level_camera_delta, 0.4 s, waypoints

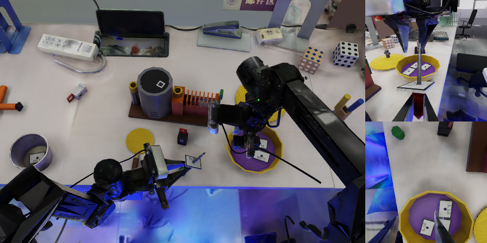R 144 710 333, -22 97 -6, 9 9 99, 42. L 16 720 263, 95 5 31, 31 1 -95, 14. Camera 840, 1 88 47, 100 -1 0

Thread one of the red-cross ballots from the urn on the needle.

R525532526504502483501 L500500500500500500486
